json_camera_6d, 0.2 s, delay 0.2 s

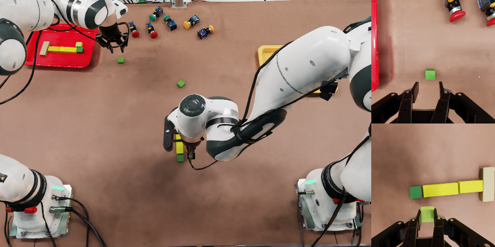R 19 97 1014, -1 41 91, 1 -91 41, 27. L -310 -333 1174, 1 41 91, 100 -4 1, 44. Camera 1016, -1 -41 -91
{"right": {"position": [0.019, 0.097, 1.014], "rotation": [-1.000, -0.012, -0.005, 0.008, -0.913, 0.407], "gripper": 0.027}, "left": {"position": [-0.310, -0.333, 1.174], "rotation": [-0.042, -0.909, 0.414, 0.999, -0.042, 0.010], "gripper": 0.044}}

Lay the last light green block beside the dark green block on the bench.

{"right": {"position": [0.015, 0.112, 1.018], "rotation": [-0.999, 0.037, -0.006, -0.037, -0.909, 0.416], "gripper": 0.000}, "left": {"position": [-0.309, -0.334, 1.176], "rotation": [-0.043, -0.910, 0.413, 0.999, -0.042, 0.010], "gripper": 0.044}}
